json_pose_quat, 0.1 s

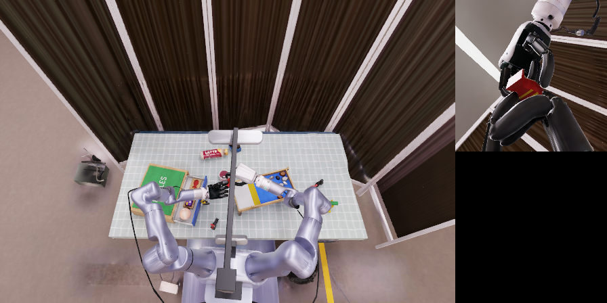R 393 8 221, -35 70 -62, 33 71 62, 38, tips -31 92 112, -50 123 135, -43 80 79, -55 82 65, -70 76 55. L 389 17 214, 53 -57 63, 34 -54 -77, 31, tips 26 92 113, 51 114 137, 44 69 83, 55 73 67, 70 70 57. Camera -106 -2 1348, 51 3 -86, 4 -100 -1
{"right": {"position": [0.393, 0.008, 0.221], "rotation": [0.231, -0.090, -0.895, -0.370], "gripper": 0.038, "thumb": [-0.031, 0.092, 0.112], "index": [-0.050, 0.123, 0.135], "middle": [-0.043, 0.080, 0.079], "ring": [-0.055, 0.082, 0.065], "little": [-0.070, 0.076, 0.055]}, "left": {"position": [0.389, 0.017, 0.214], "rotation": [0.279, -0.180, 0.392, -0.858], "gripper": 0.031, "thumb": [0.026, 0.092, 0.113], "index": [0.051, 0.114, 0.137], "middle": [0.044, 0.069, 0.083], "ring": [0.055, 0.073, 0.067], "little": [0.070, 0.070, 0.057]}}

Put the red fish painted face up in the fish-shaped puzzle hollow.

{"right": {"position": [0.397, -0.002, 0.229], "rotation": [0.233, -0.090, -0.895, -0.370], "gripper": 0.045, "thumb": [-0.030, 0.092, 0.112], "little": [-0.070, 0.077, 0.055]}, "left": {"position": [0.385, 0.020, 0.211], "rotation": [0.282, -0.174, 0.398, -0.855], "gripper": 0.000, "thumb": [0.026, 0.091, 0.114]}}
